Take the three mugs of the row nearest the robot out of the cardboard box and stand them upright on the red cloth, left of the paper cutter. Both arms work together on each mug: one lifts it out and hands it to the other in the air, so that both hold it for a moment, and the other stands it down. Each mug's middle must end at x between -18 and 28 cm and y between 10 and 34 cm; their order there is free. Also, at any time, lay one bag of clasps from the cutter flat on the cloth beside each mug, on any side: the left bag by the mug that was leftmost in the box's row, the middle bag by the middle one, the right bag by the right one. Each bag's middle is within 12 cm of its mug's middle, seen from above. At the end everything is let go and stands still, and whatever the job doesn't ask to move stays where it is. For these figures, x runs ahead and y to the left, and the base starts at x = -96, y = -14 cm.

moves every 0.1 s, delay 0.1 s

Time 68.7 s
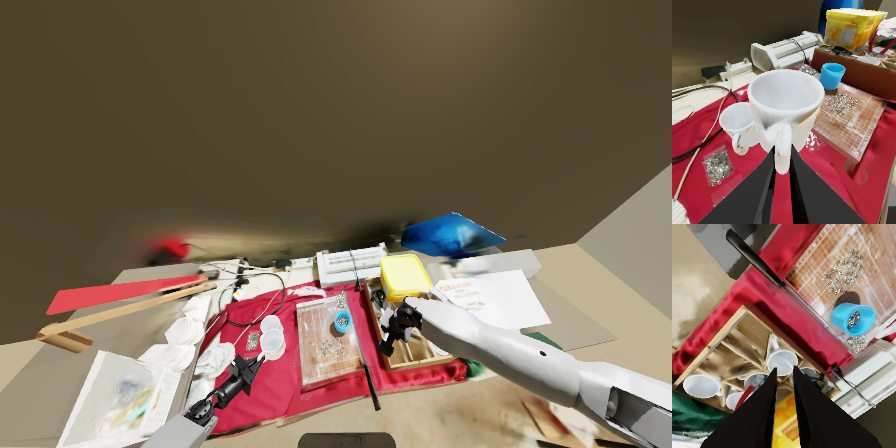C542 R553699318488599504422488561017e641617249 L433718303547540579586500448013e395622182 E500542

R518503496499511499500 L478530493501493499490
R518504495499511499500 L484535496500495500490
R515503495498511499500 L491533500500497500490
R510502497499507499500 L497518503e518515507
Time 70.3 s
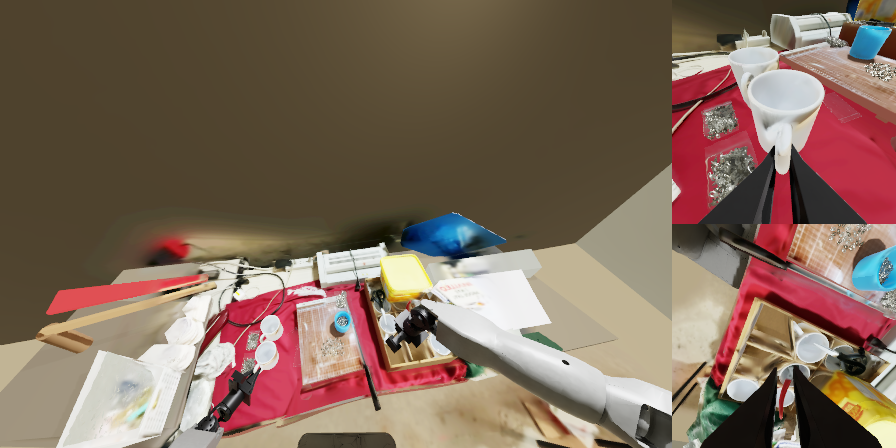C542 R565701317491599505443491582017e645616243 L425743301540538583590499457013e411636189 E500542

hold
hold
hold
hold
R504500499500504500500 L499500499500500501540
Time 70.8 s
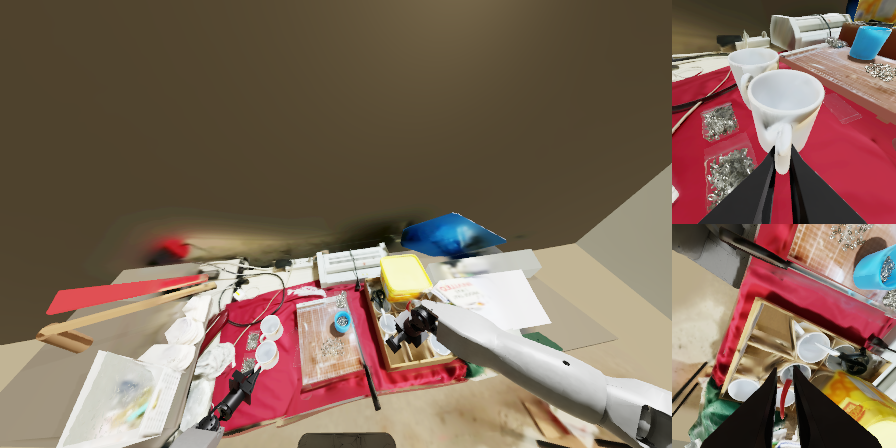C542 R565701316491600504444491582017e646616242 L425743301540538583590499457013e411636190 E500542

R508500499499506500500 L499500499500499500540
R512502498499508500500 L496494491499499500534
R513502498499509500500 L493488483499499500513
R514502497499511499500 L491477479496498502500
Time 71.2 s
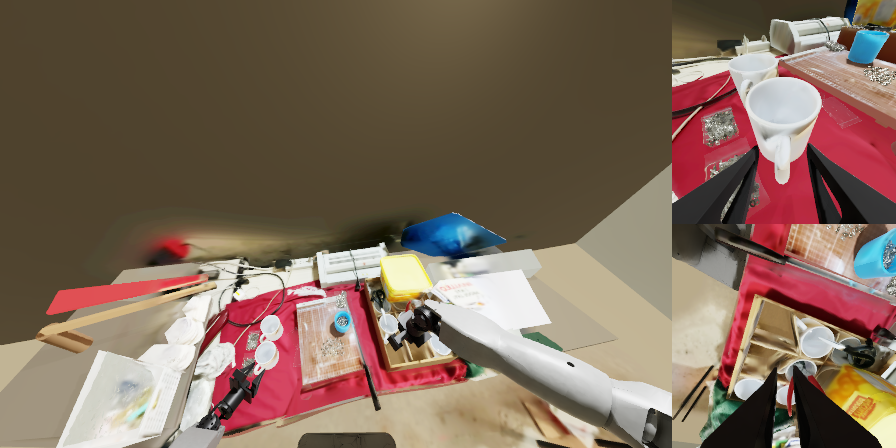C542 R568701316491599505453491588017e647615241 L426739302541535584590500456052e409634187 E500542

R515503496499511499500 L488474476492496504500
R510502497499507500500 L494478482494498502500
R509502497499506500500 L499477491493497502500
R510502499499508499500 L502474498489494504500
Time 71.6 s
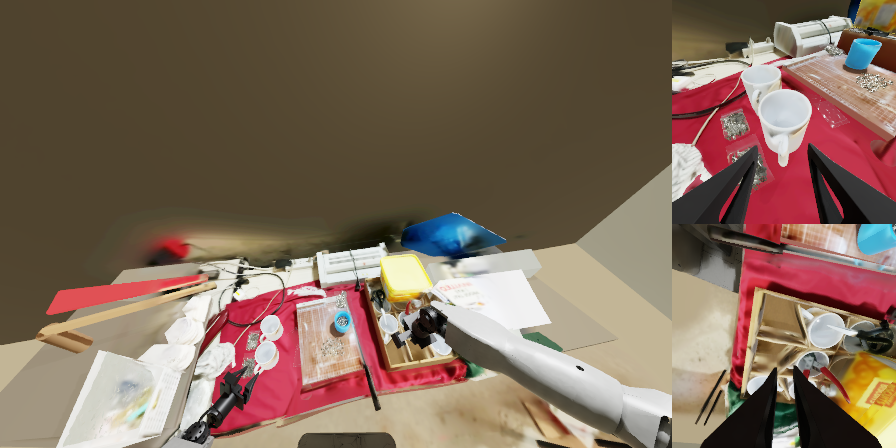C542 R573702316492600505464493593017e648615238 L422732297534545582593500462052e401625178 E500542

R511502499499508499500 L508466500491495503500
R511502498499508500500 L512474504491495503500e493487488
R511502498499508500500 L518482508490494503500e502497493
R511502497499508499500 L526482511491494502500
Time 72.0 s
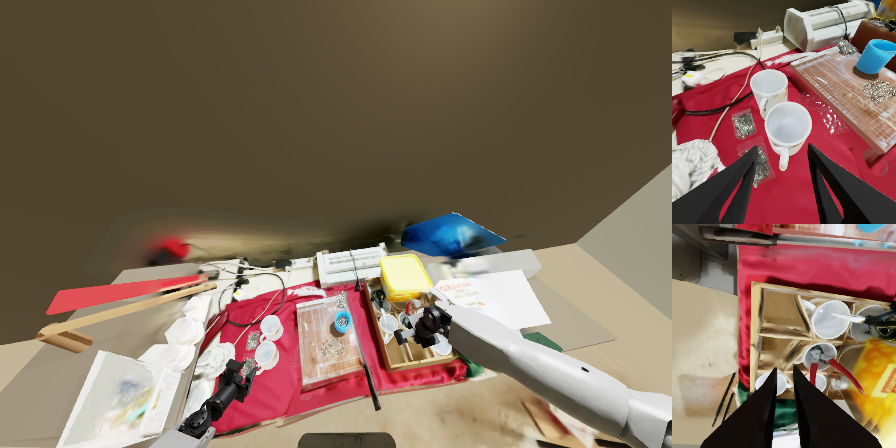C542 R577703316493600505475494597017e649615236 L425720301524557578595501470052e397621175 E500542

R511502497499508499500 L531487515494495500500
R510502498499508500500 L530495519495494500500
R511502498499508500500 L530499523495494500500
R508502498500504499500 L522496516498497499500
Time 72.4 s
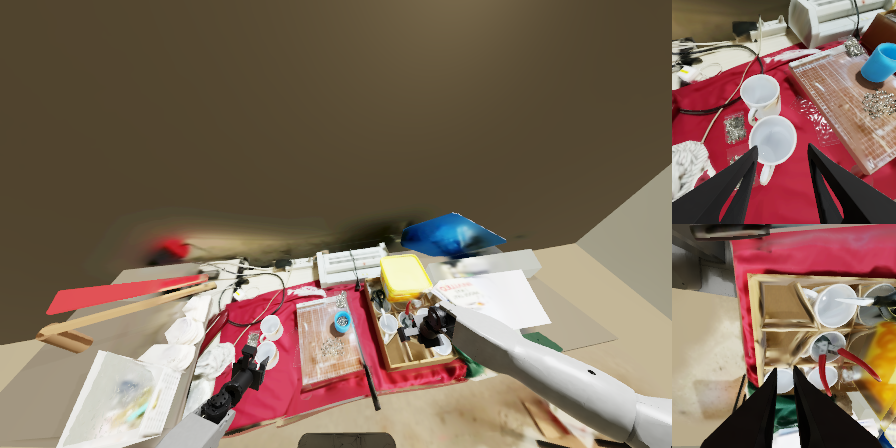C542 R581704315494600504486495599017e650614234 L437718307518564575597500477052e402625176 E500542

R507502497499504499500 L521496516499497499500
R508501498499507500500 L522501516496496501500
R511501499499508500500 L529501521495495500500
R508501499500505500500 L524497517498497499500
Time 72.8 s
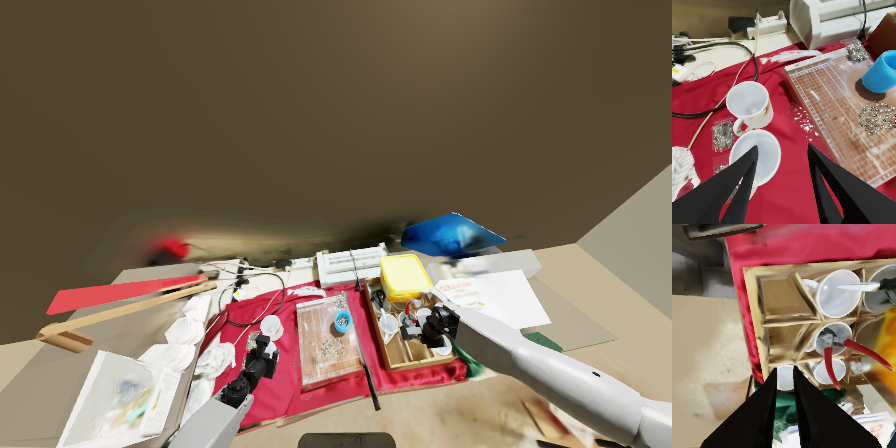C542 R584704315495600504494496600017e650614233 L446717314514567573598499481052e408632181 E500542

R508502498499505499500 L521497517499497500500
R508502497499507500500 L522501517497496501500
R510502498499508500500 L529502520496495500500
R507502498500505499500 L524498516498497499500
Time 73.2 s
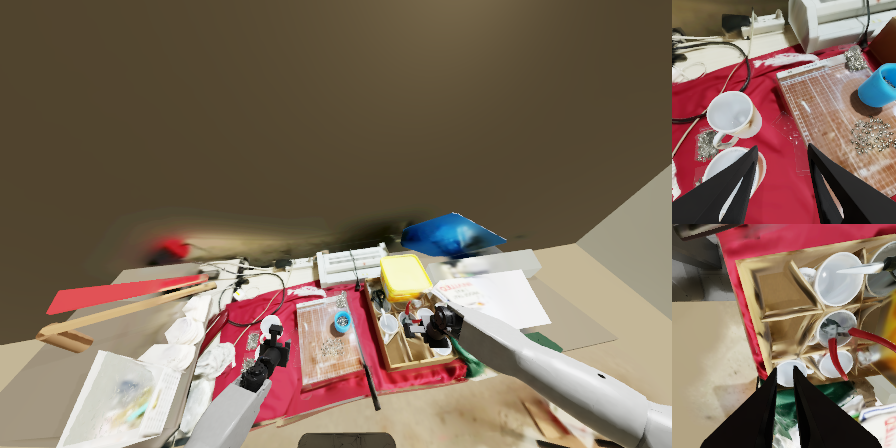C542 R588705315496600504503496600017e651614231 L455717321510569571599499487052e416638186 E500542

R507502497499505499500 L522498516498497499500
R508501498499506500500 L521501517496496501500
R510501499499508500500e498503490 L528503520495495500500
R508502498500505500500e497504491 L524498516498497499500e528512513
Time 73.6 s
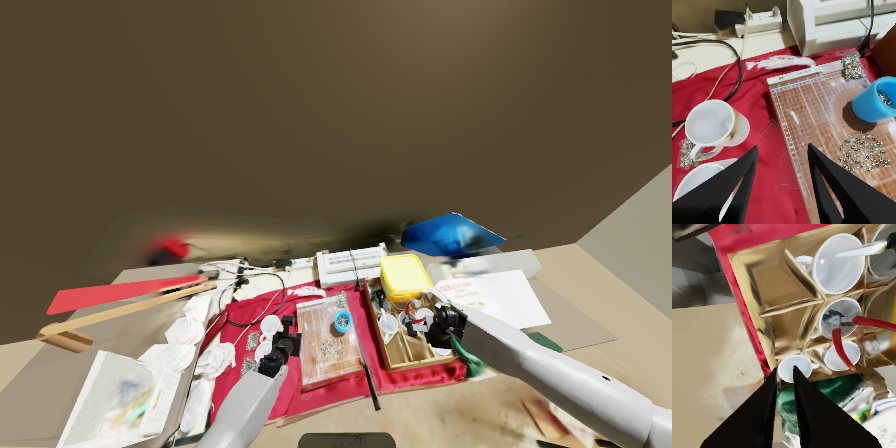C542 R591705315497600504512496599017e651614229 L463718328507572569600499492052e425643192 E500542

R506504495499505500500 L523498516498497499500e528511513
R505505493498506500500 L524502515496496501500
R507503496499508500500 L529504519495495501500
R506500500500505500500 L524496517498498499500
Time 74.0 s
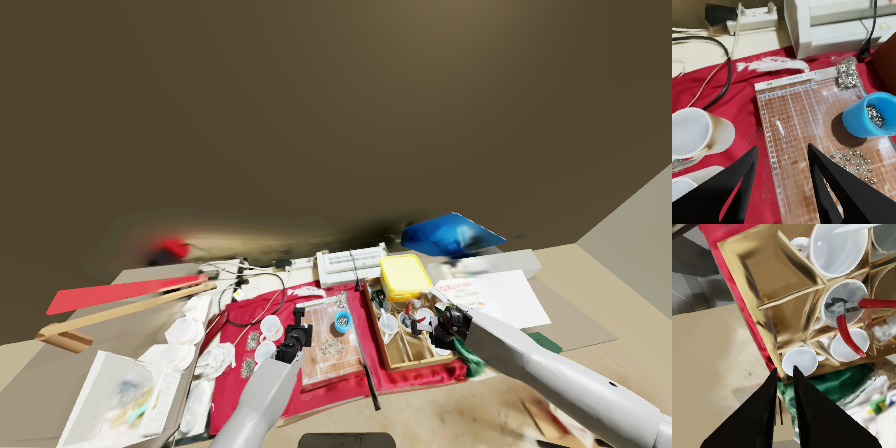C542 R595706314498600503521497598017e651615227 L472718335503575566600499497052e436648199 E500542

R505501498499505500500 L524497516498498499500
R507502498499506500500 L522502516496496501500
R510503498499508499500 L528505518495495501500
R507502498499505499500e495506492 L525498516498497499500
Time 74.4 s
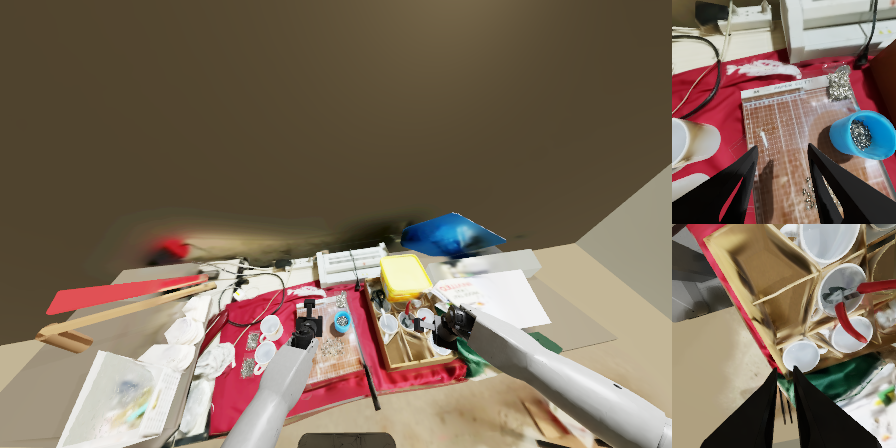C542 R598707314499600503529498596017e651616225 L481718341500578563600499502052e446651206 E500542

R505503498499505500500e494508491 L525496516498498499500
R504506496499506501500 L523501517496496501500
R506508494498508501500 L528504519495495501500
R505505495499505500500 L525497515497497498500
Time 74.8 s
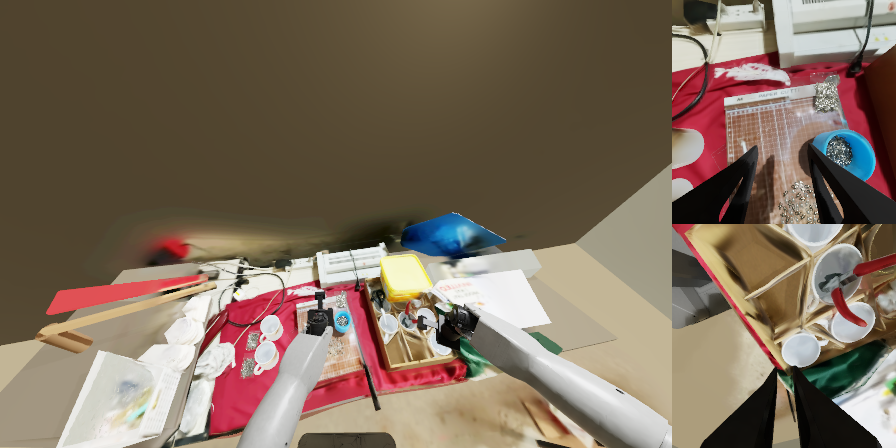C542 R601708313499600502537499593017e650618223 L490718348496580560600500506052e457652214 E500542

R505505499500505500500 L524496516498498499500
R507507499499507500500 L523502517496496501500
R508509497499508500500 L528506518494495501500
R505506497499505500500e491509492 L527497515497498498500e517495523
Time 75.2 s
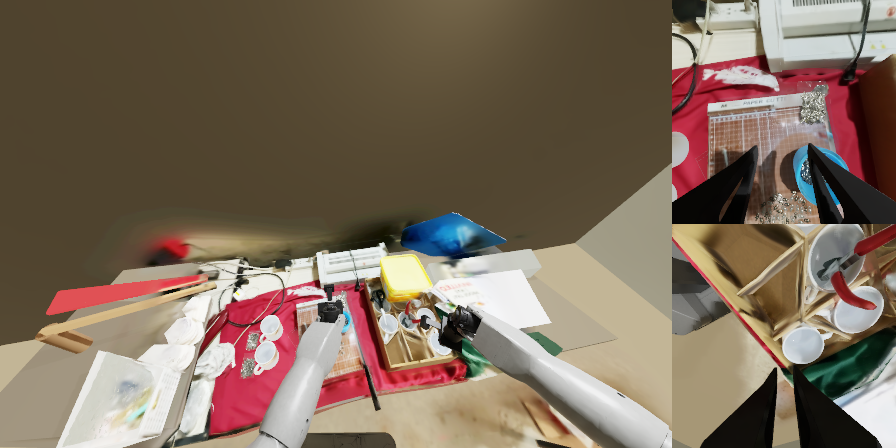C542 R605710314499600502545499589017e648619221 L499719355493583556599501511052e467652224 E500542

R504511496499504500500e488512491 L524501517495498498500e513493529
R503518496499505500500 L512513518492497501500
R503521495499506500500 L511517519491497501500
R501514496499504501500 L516507515494498499500
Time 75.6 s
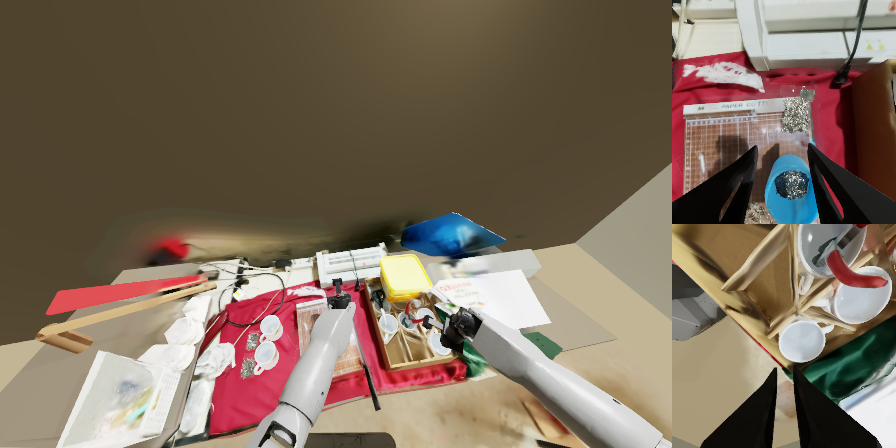C542 R608716313500600501551499586017e645623218 L505723362492587549599501515052e474649235 E500542

R500511499 L512507510494499498500
R500511500 L506513504493500498500e501492522
R500510501500501500500e488510497 L500516502493500499500e495493521
R497508501e487511496 L493513503494500501500
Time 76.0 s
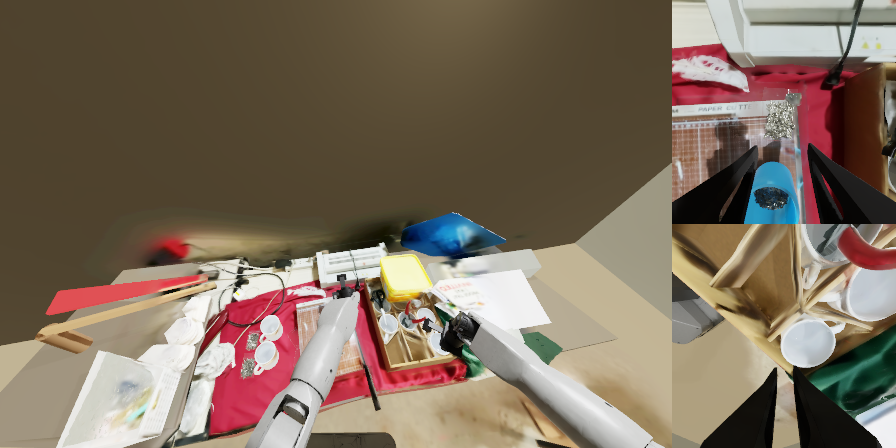C542 R609720313501600501554499584017e642626217 L511726365495591542599498515052e478646244 E500542

R495508499 L495508504496499501500
R495509496 L499507503496499500500
R498507497 L502508500496500500500
R498506499 L503508500496500499500e495494513
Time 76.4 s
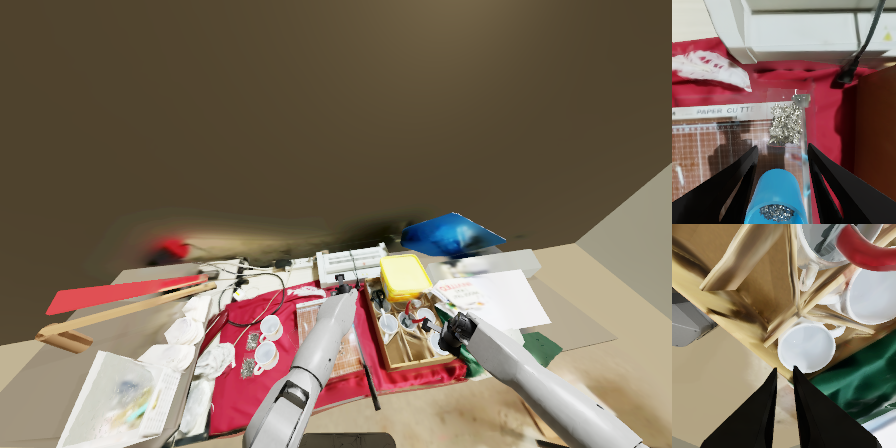C542 R609722313500600501554499584017e639629217 L509729367493592538599501516052e478644249 E500542

R497506499e490507497 L502507500496500499500e493494514
R497504499e490507496 L496504502
R495503498 L492501502
R496501498 L496502499
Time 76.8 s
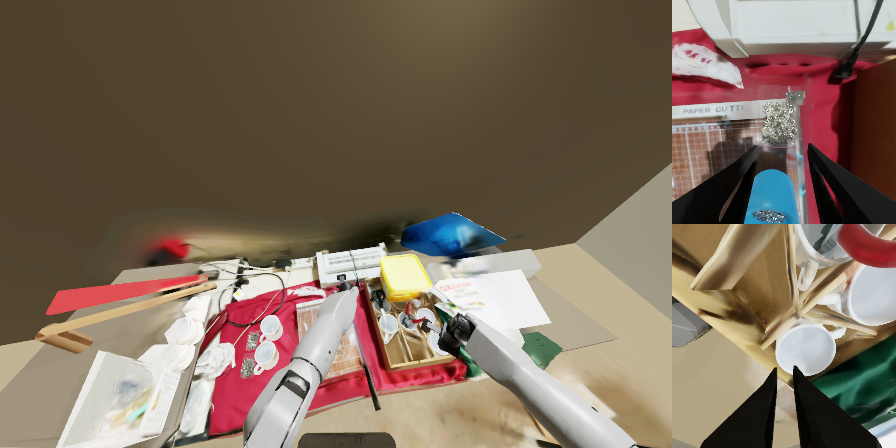C542 R608724314500600501554499584017e636630216 L511730367495594535599500515052e477643253 E500542

R498500499 L498502497
L498502497
L499501497
L499501497
L499501498
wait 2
R499506498 L499507502
R499513496 L498514505
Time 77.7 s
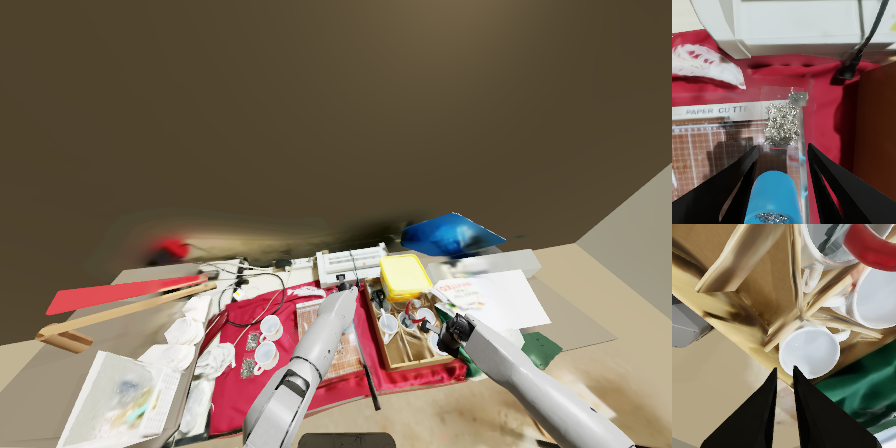C542 R608725313500600501554499584017e635631216 L510732367495594534599500515052e477642254 E500542

R498518496 L497516507
R496517497500501500500 L499511510500500500500
R497514498e485509497 L502508510
R498507500e488507497 L504503508e499492514
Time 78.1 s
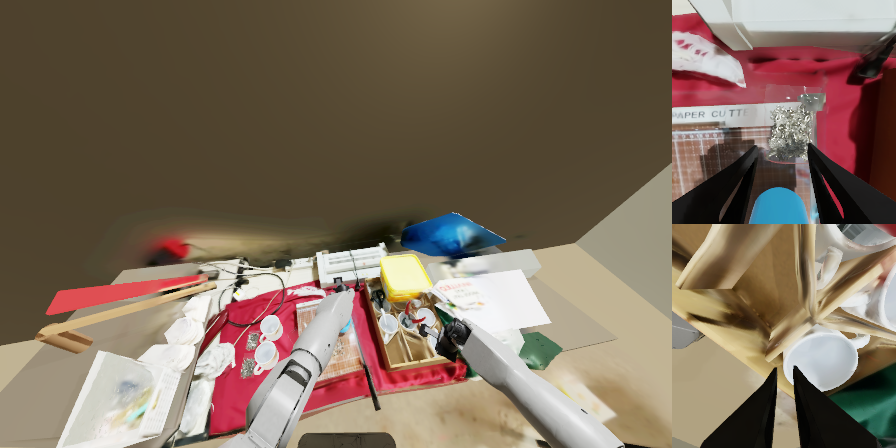C542 R608732312500600501554499584017e633633215 L507740369494594532599500517052e477640259 E500542

R498506500 L504502506e497493512
R498506500 L500503506
R501506501 L494505507
R500505501 L498504505
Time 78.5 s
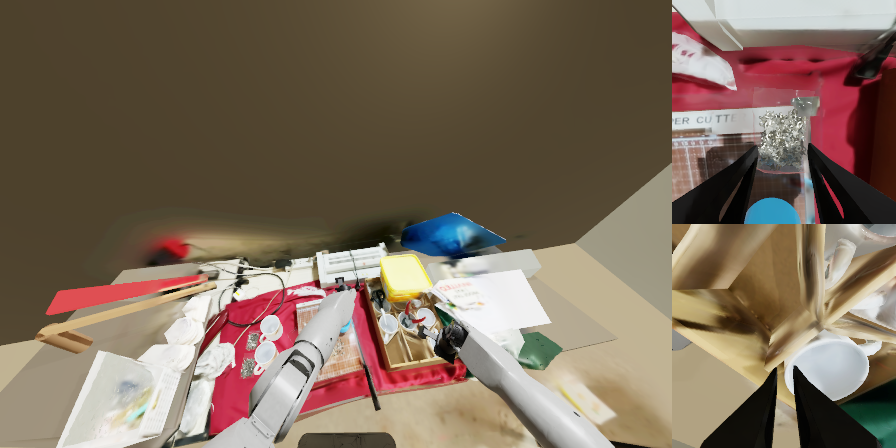C542 R608735311500600501554499584017e629635215 L508742370495594533599500516052e478638263 E500542

R498506501e489506499 L500504504
R499506501e488506498 L503504504
R497504501 L504501504
R498502499 L503498504
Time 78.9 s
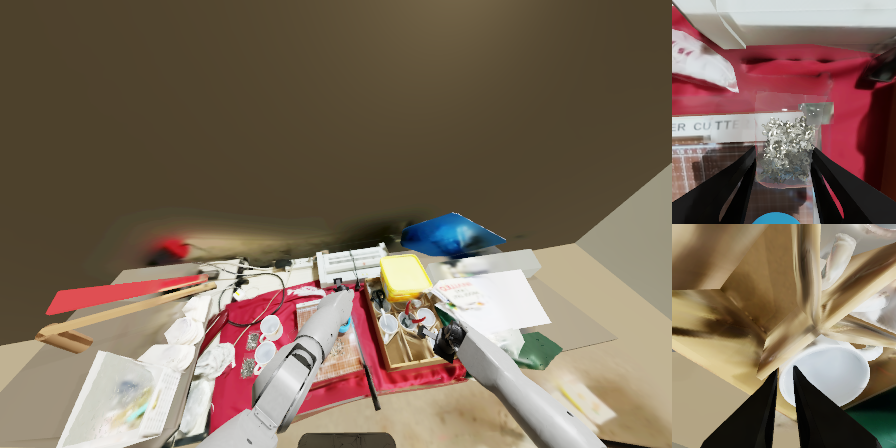C542 R608737312500600501554499584017e627637215 L508744371494594532599500517052e479636266 E500542

L502497502
L502498501
R501498500 L502498501
L502498501
L502498501
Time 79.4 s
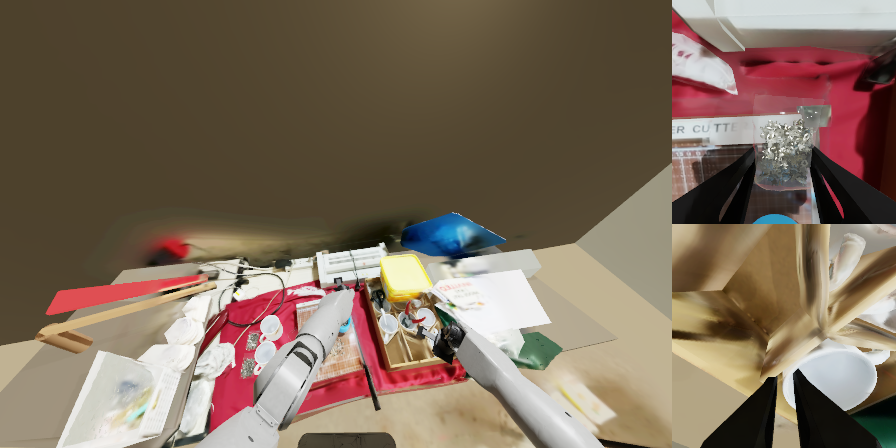C542 R608737312500600501554499584017e626637215 L508744371494594533599500516052e480636266 E500542

L502498501
L501498501
L501498501
L501498501
L501498501
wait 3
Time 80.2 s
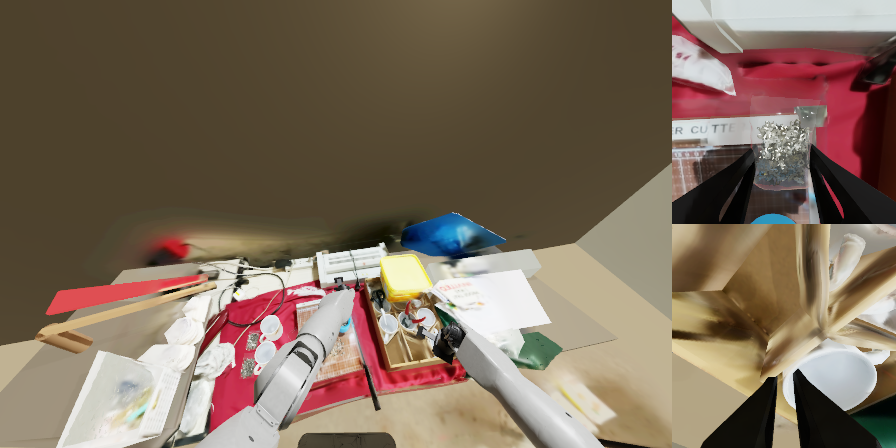C542 R608737312500600501554499584017e626637215 L508744371495594533599500516052e480636266 E500542

hold
R499499500500500500483 L499499500500500500460
R499499500500500500483 L499499500500500500460
R500499501500500500493 L500500499500500500460
R501498502500500500493 L500500499500500500460
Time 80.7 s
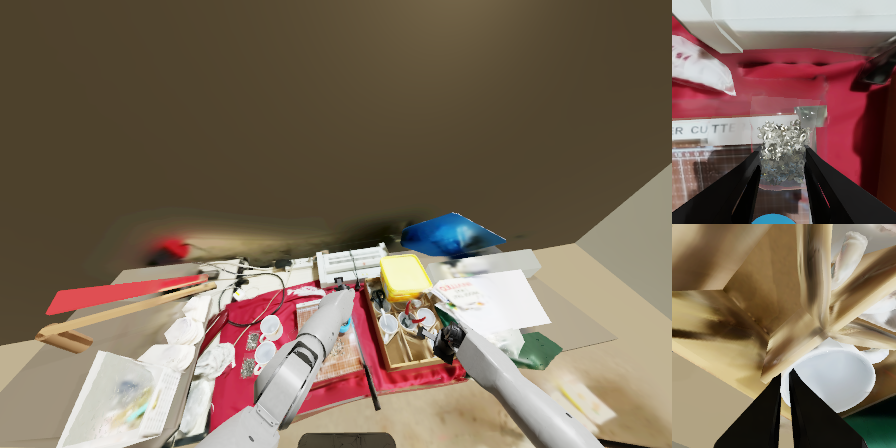C542 R608737312500600501554499584008e626637215 L508744371495594533599500516041e479636266 E500542

R500498502500500500493 L500499499500500500460
R500498502
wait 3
R499488499 L500488499502500500490
R499476499 L500478498504500500490
R501460503 L499468493506500500490
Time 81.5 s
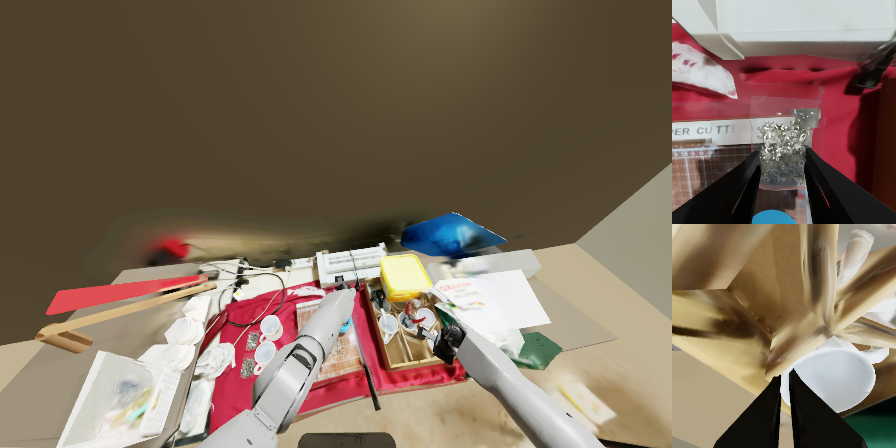C542 R606735310499600498554502584008e628636214 L510738373495593537599499515041e477638262 E500542

R505451505 L494465488506500501490
R506444504e521484491 L484465478507500501490
R507441505e520484492 L474467470507500501490
R497454506503495499493 L467482465504500501490
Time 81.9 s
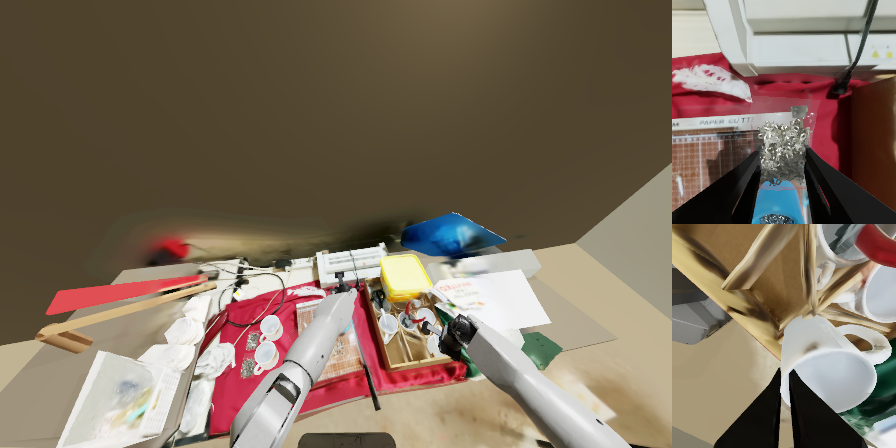C542 R607715310499600499555501584008e635631211 L506722368494588547599499515041e467646247 E500542

R489468503502491500493 L464497465
R487473504502490500493 L466503467500500501490
R493480507503494500493e499500500 L479501480
R493486510504493500493e493505499 L481499482
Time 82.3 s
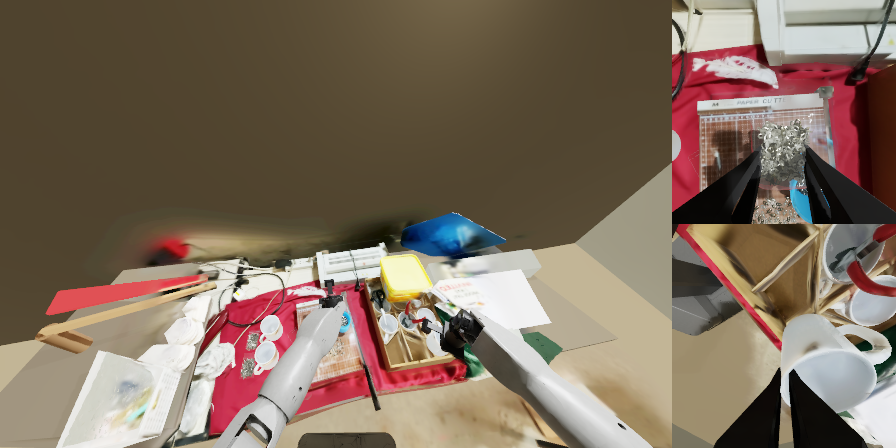C542 R603706310499600499544501590008e639628211 L494722355493588548599500514041e455650232 E500542

R489494510504490499493 L478499479501500499490
R477496503501488501493 L472498475
R484494505501492501493 L475504479e487501476
R490491511504493501493e492505502 L477505478500500501490e488500475
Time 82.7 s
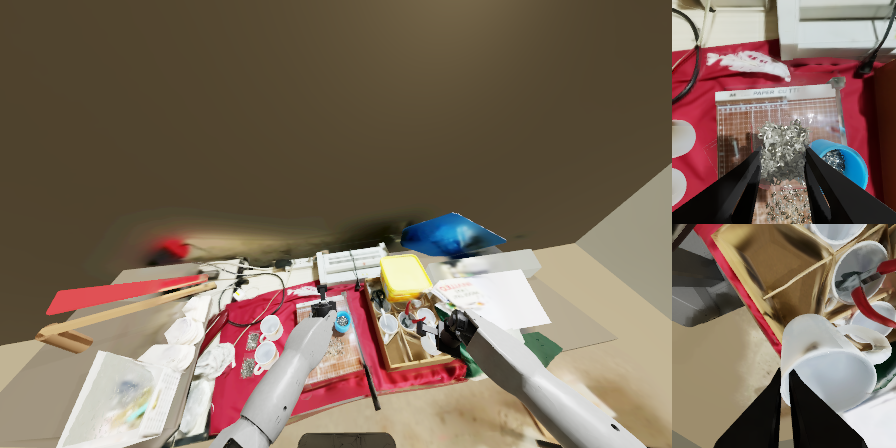C542 R595707308497600497533504594008e638629211 L485722348493587549599500515041e449651224 E500542

R490491513505490500493e492505502 L480502476
R482494509503488501493 L478499473
R483496504501492502493 L480502480
R486494507502493501493 L476503479500500501490
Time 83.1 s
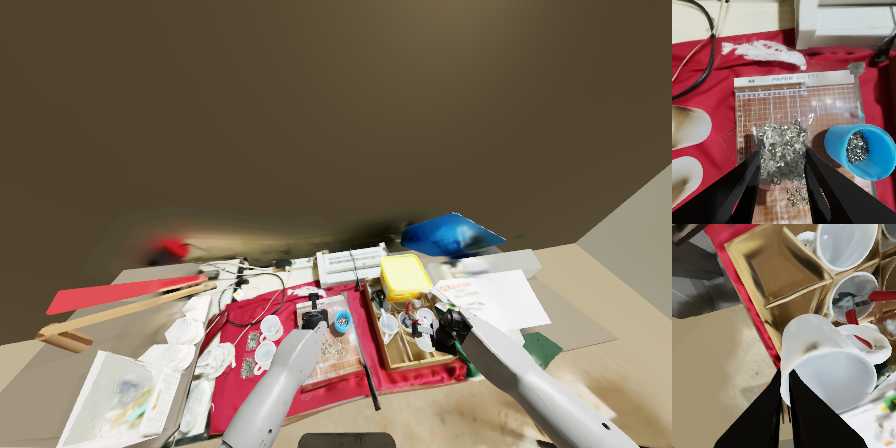C542 R591707309496600498520503598008e636631213 L478722340493587549599500513041e442650215 E500542

R487493511504490500493 L476500478
R483493511504488501493 L473498475502500500490
R489492509503492501493 L477503480
R489493509503493500493 L478504478
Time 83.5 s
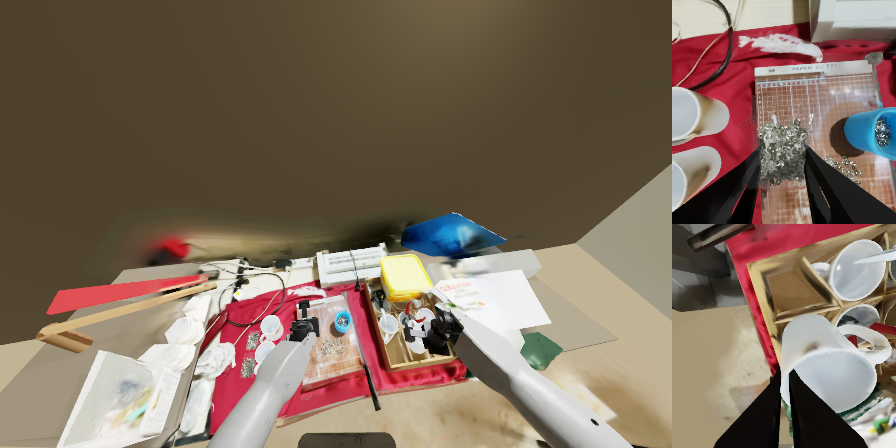C542 R585707310495600499507501600008e635631215 L469723331493586550599501513041e434648206 E500542

R485493509503490500493e496502507 L478500477501500499490
R481493509503488502493 L473497475
R486493508503492502493 L476502480
R487493509503492501493 L478503478499500501490
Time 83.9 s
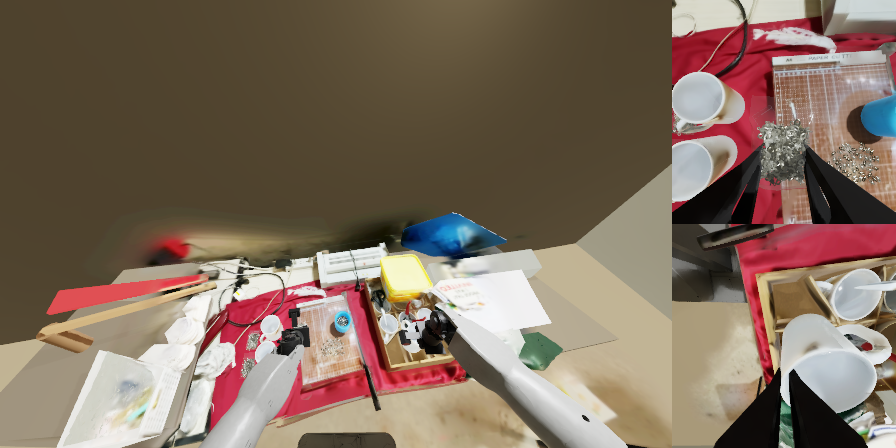C542 R580707310494600499494501600008e634632217 L460723324493585552599501513041e427645199 E500542

R484494509503490501493 L479500478501501500490
R481493510503488501493 L475497475
R488493509503493501493 L476502479
R488493510503493501493 L477503479
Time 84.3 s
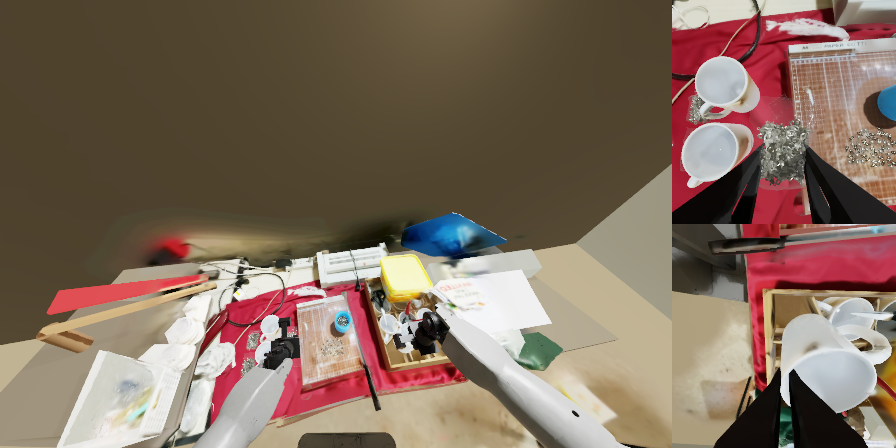C542 R574707310493600499481500598008e633633219 L452723316493585552599501512041e420641192 E500542

R484494509503490501493 L478499479501500499490
R481494510503488502493 L474497475
R487493509502493502493 L476502478
R487493509503493501493 L479503478500500501490
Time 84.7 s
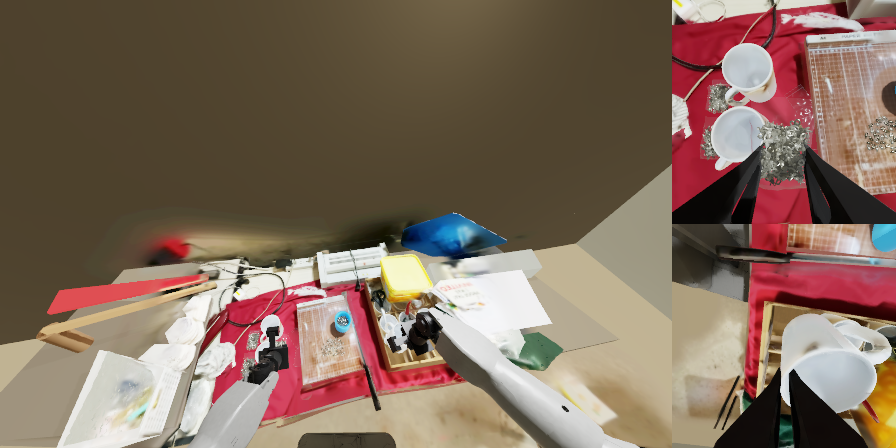C542 R569707310491600499468498595008e632633222 L444723308493584553599501512041e414636185 E500542

R484494508503490501493 L480499479
R480494509503488502493 L473498474502500500490
R485494508502493502493 L477501479
R486493509503493501493 L479502478e491486483
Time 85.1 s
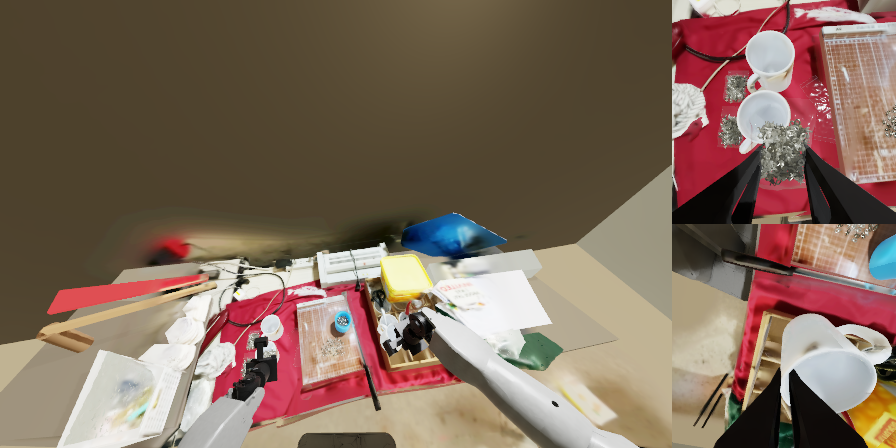C542 R563707311490600498456497590008e630634225 L436723300493583555599500512041e408631178 E500542

R484494509503490501493 L479499478e490484481
R480494509503488502493 L471498474501500500490
R486493508502493502493 L480503477
R486493509502493502493 L480504479
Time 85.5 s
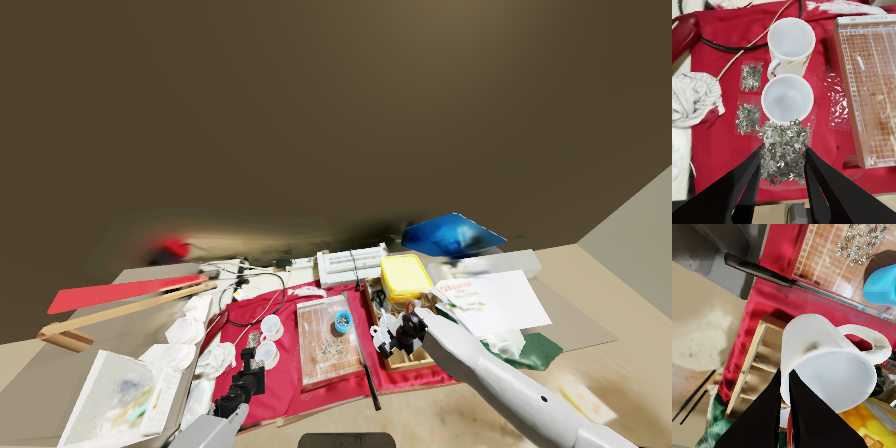C542 R557707311490599498445496583008e628635228 L428724291494583555599500512041e403625172 E500542

R483494509503490501493 L478503480
R480494509503488502493 L470503475
R484492508502492502493 L478505478
R484493508502493502493 L484514480496501501490
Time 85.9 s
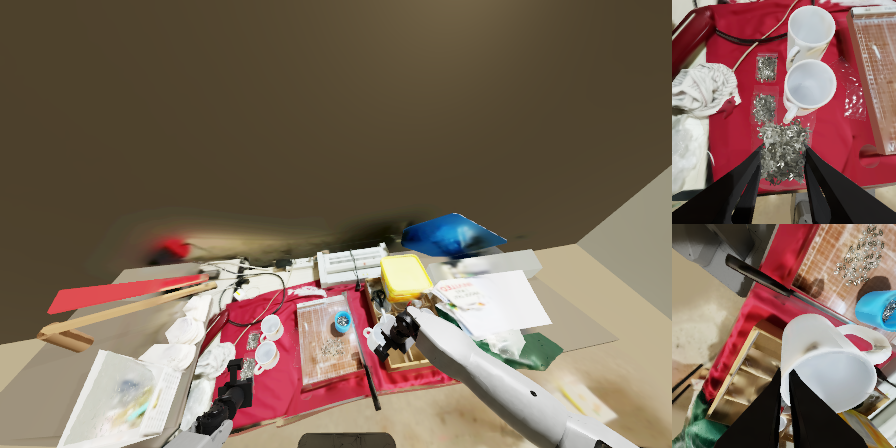C542 R551707312489599497433495574008e626635231 L419725284494583555599500511041e399619168 E500542

R483494509503490502493 L483519482495501500490
R478494508503488502493 L478522481495500499490
R476493509503488503493 L480529484493499500490e503504505
R476493509503488503493 L487534489491499500490
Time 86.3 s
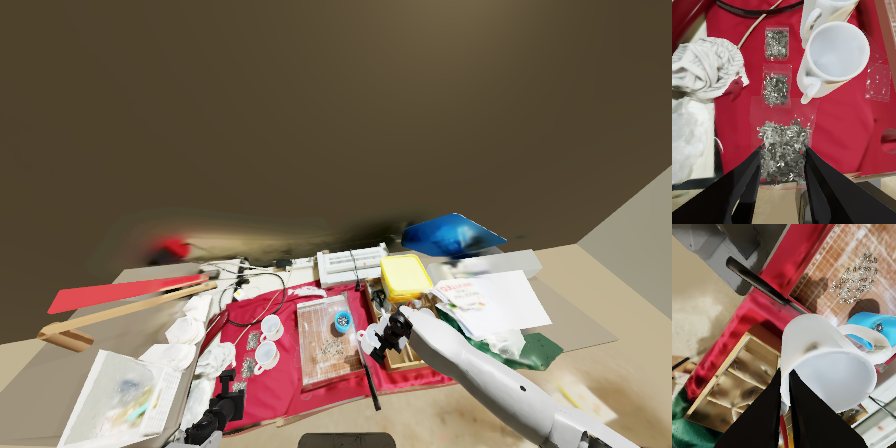C542 R546708312489599496424494564008e624636234 L413733278495586550599500511041e398619169 E500542

R479493510503489503493 L494533495491500499490
R485493509502493502493 L499519503495500498490
R487493509502494502493 L497515505496499499490
R488493508502494502493 L497515503496499500490
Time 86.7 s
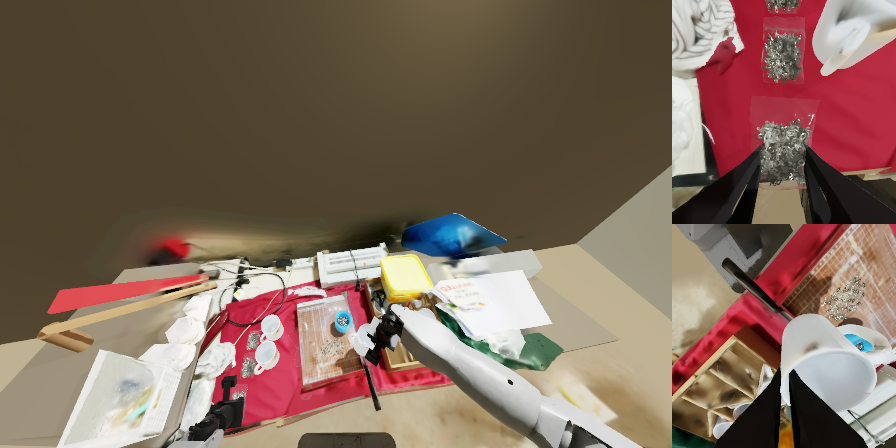C542 R540708313488599496416492554008e621637237 L413744275496591540599500510041e400623173 E500542

R488494507502494502493 L497516504496499500490
R488493507502495502493 L501514502496500499490
R490493507502497502493 L501510502
R491493506502497502493 L498507503498499500490
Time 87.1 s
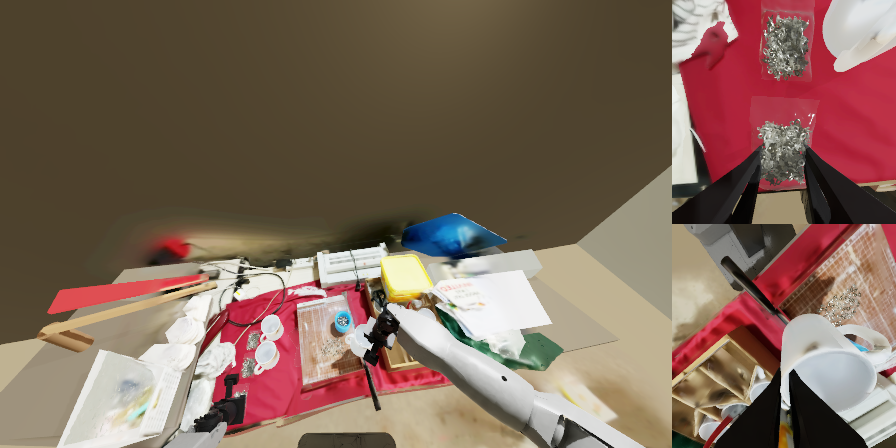C542 R538708313487599495413491549008e620637239 L412750275497593536599500510041e402626176 E500542

R492494506502497501493 L499507501
R492494506502497501493 L500507502498500499490
R491494506502498502493 L501507501
R492493506502498502493 L499506502498500500490
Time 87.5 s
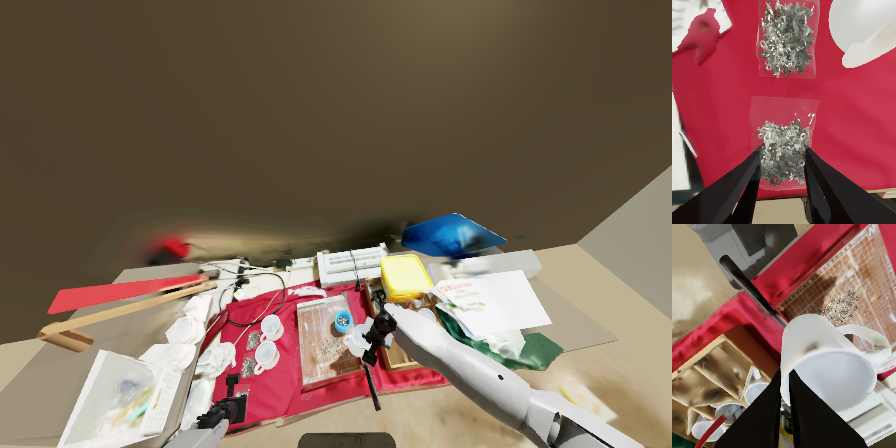C542 R536708313488599495411491545008e619637240 L412753275497594533599499511041e403627178 E500542

R494494506 L499503502
R495494506 L500500502
R496494506
R496493505
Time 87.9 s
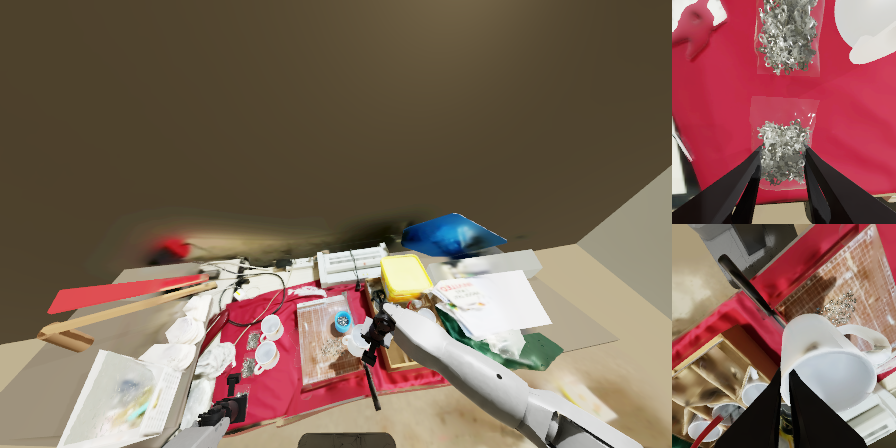C542 R535708313487599495411491544008e619637241 L412754275497595532599500511041e403628179 E500542

R496493505
R496494505
R498496504
R499497502
hold
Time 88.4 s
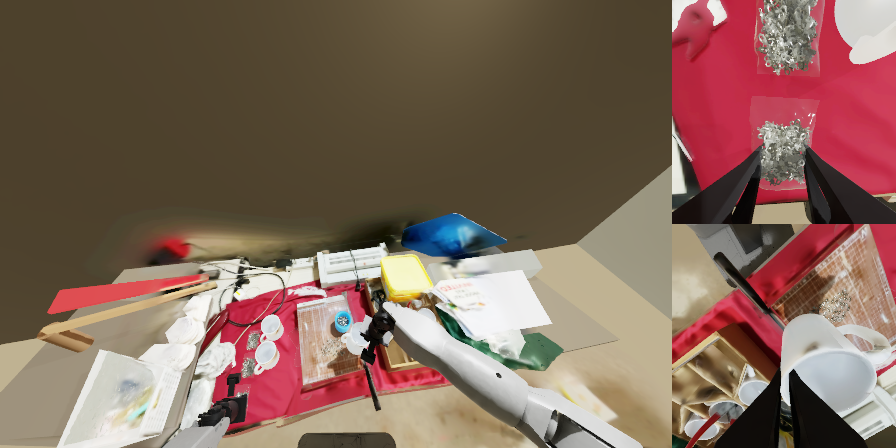C542 R534707315486599496411489544008e618637241 L412754275497595532599500511041e403628179 E500542

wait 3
R499499500500499500493 L500499500500500500516
R498499500 L500500500500500500516
R497499500500498500493 L500489500500500500515
R496500500500497500493 L500479500
